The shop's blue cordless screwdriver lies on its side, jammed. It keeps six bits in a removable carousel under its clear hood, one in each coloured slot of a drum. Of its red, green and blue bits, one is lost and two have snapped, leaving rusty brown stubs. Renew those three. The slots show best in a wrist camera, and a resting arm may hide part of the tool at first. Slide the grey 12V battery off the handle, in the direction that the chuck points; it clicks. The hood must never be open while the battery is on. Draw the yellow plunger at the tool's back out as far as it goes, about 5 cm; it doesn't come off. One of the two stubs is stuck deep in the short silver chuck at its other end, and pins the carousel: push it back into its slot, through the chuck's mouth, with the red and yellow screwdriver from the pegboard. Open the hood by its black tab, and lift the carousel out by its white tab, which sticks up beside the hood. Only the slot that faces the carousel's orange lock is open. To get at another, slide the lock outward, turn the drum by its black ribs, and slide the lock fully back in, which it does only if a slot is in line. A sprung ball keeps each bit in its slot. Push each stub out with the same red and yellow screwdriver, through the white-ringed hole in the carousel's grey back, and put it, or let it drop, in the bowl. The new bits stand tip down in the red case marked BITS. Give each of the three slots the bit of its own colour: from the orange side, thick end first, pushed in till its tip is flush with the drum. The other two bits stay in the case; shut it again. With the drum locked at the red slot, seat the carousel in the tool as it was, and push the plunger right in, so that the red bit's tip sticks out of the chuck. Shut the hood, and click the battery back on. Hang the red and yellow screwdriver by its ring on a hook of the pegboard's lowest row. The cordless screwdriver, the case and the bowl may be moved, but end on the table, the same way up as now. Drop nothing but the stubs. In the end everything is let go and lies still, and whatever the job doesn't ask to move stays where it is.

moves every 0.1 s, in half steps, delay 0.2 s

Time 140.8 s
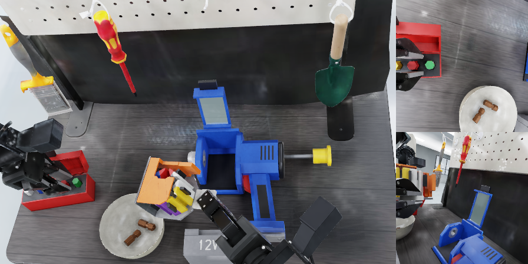C557 R474673324440518578527596499007e557615231 L396700347531595504512500401021e363606272

L500502498500500500490
L498502498500500500491
L498502498500500500493
L498502498500500500495
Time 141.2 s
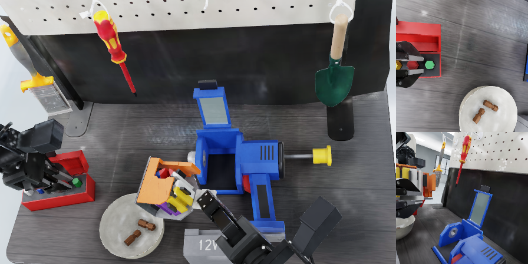C557 R474673324440518578527596499007e557615231 L396700347532595504512500401013e363606272

L498502498500498500495
L498502498500498502504
hold
L498452498
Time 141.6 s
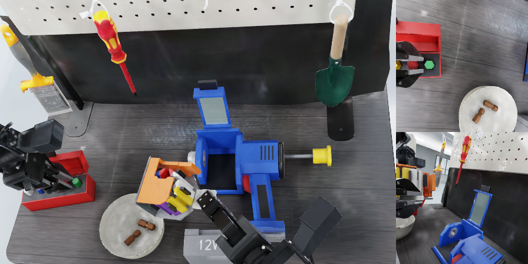C557 R474673324440518578527596499007e557615231 L396700347531595504513500401013e361605271

L496404498
L503408490503512510500
L508438475504526520500
L514478460504530524500
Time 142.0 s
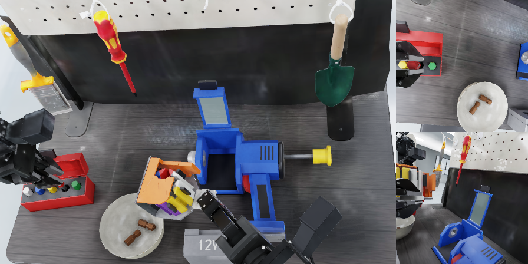C557 R474673324440518578527596499007e557615231 L395687346527596504510501401013e355602270

L510500461505528526500
L512510457503528526500
L510508459505528526500
L510508459503530526500
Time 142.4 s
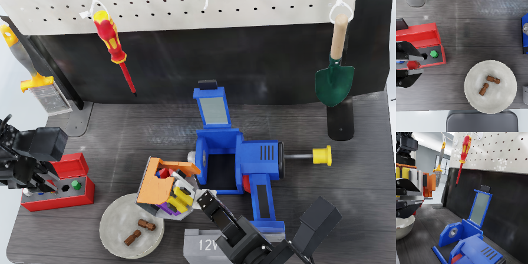C557 R474673324440518578527596499007e557615231 L398685338509600503488504401013e352598269

L510510459503530526500
L512520461504528524500
L514532458502528524500
L509552471500518516500
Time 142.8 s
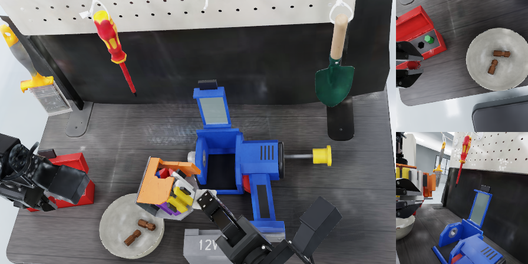C557 R474673324440518578527596499007e557615231 L399688330491599507466503406013e353599270

L507566485501508506500
L497562492
L499548490
L501534494
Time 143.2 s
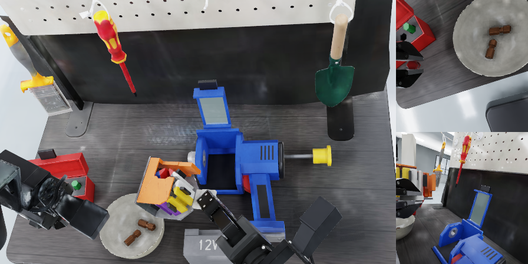C557 R474673324440518578527596499007e557615231 L401699327484598509458501409013e357602271

L511528491493500491500
L519524486490500483500
L513522491492498483500
L509524489490500485500
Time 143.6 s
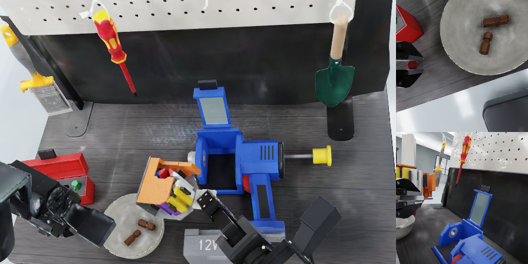C557 R474673324440518578527596499007e557615231 L403704326490599506458501409013e359605270

L505522489493498489500
L501518492495498492500e501512488
L501518490493500491500
L503518490493498491500
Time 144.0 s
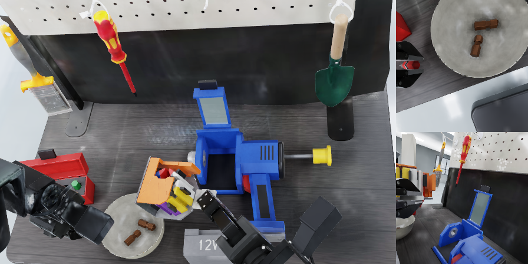C557 R474673324440518578527596499007e557615231 L405707325499600501457501410013e360606269

L501518492495498490500
L501518492495498490500
L499512492495498494500
L499508494
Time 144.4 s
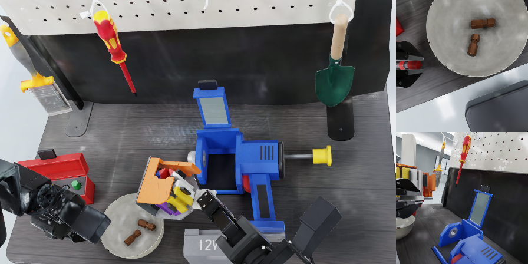C557 R474673324440518578527596499007e557615231 L406710325506600498458501409013e360607268

L499508494
L499506492
L497506492
L497506492
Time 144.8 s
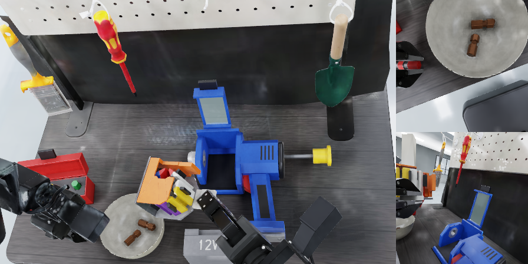C557 R474673324440518578527596499007e557615231 L406710325507600497458501409013e360607268

L499506492
L497506492
L497506492
L497506492
L497506494
L497506492
L497504494
L497504494
L497504494500500500514
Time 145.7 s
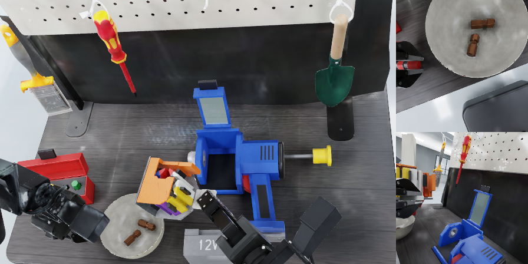C557 R474673324440518578527596499007e557615231 L406711325507600498458501409013e360607268

L497504494500500500512
L500502496500500502508
hold
hold
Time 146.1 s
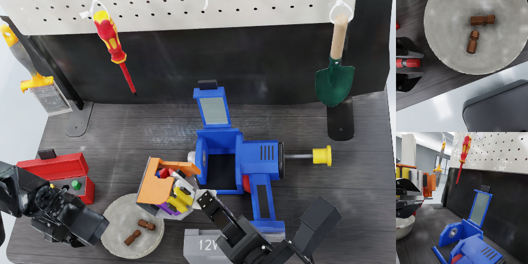C557 R474673324440518578527596499007e557615231 L406711324507600497458500409024e360608268

hold
hold
L493494507500498500500
L485488512
L472492519
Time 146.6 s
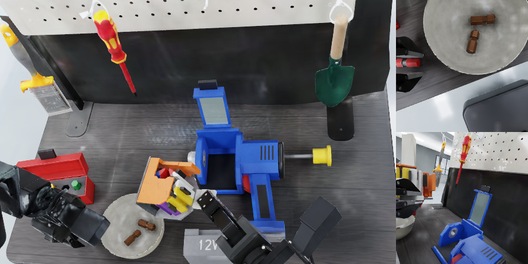C557 R474673324440518578527596499007e557615231 L406711323506600497458500409024e360607268

L462500526500496498500
L474506519
L489506511
L502506502
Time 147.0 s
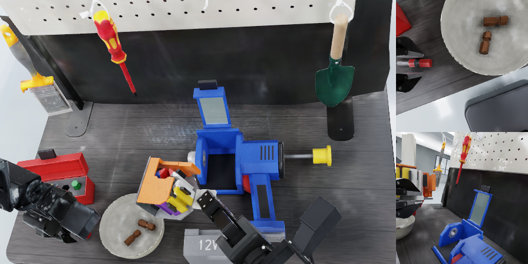C557 R474673324440518578527596499007e557615231 L400711327507600497459500409024e360607269

L502508502
L500506500500500500476
L502502498500500500476
L500500498500500500488
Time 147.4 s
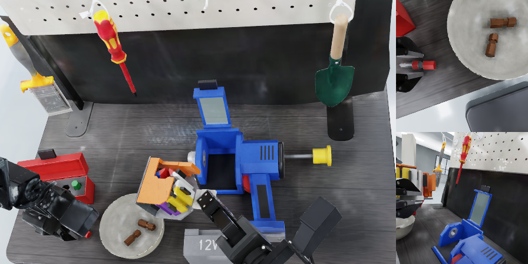C557 R474673324440518578527596499007e557615231 L400712327507600497459500409013e360607269

L500500500500500500488
L498500500500498500488
hold
hold
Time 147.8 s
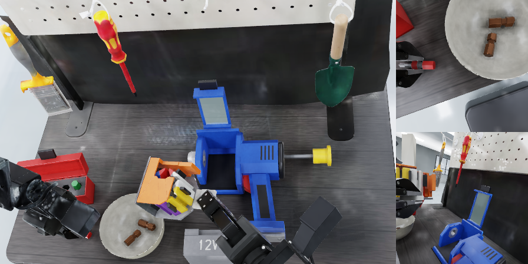C557 R474673324440518578527596499007e557615231 L400712327507600497459500409013e360607269

L498476500
L498450500
L499436506
L501436508
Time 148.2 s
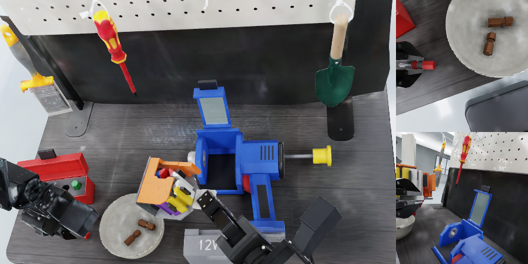C557 R474673324440518578527596499007e557615231 L400708326506600496460499408013e358605268

L501462506
L501486506
L500496502
hold
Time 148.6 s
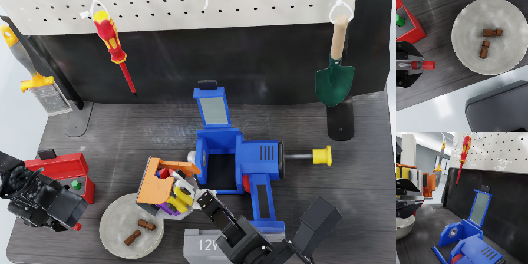C557 R474673324440518578527596499007e557615231 L400700327507600497460500408013e354602268

hold
L498498502
L498498502
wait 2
L508478503514510501490
L518456502528518503490
L526450495530522503490
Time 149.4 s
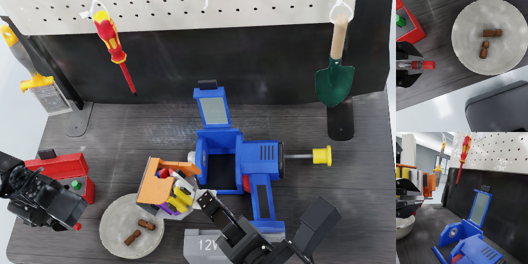C557 R474673324440518578527596499007e557615231 L401698328506600501458504409013e352601267

L527452491530522501490
L523452494530520503490
L525454491528520503490
L527454491530522501490
